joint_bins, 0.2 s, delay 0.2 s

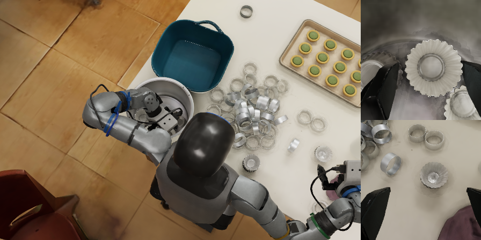R joints 5 -54 -49 -2 11 47 86, 220 -343 119, 67 41 -62, 47 -88 -7, 82. L joints -99 113 -130 -30 -22 -17 -54, 107 162 26, -20 -54 -82, -94 34 1, 63. Camera -187 -41 1183, 29 15 -94, 47 -88 0

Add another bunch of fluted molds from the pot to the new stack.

128 128 128 128 128 128 128 255 128 128 128 128 128 127 128 70
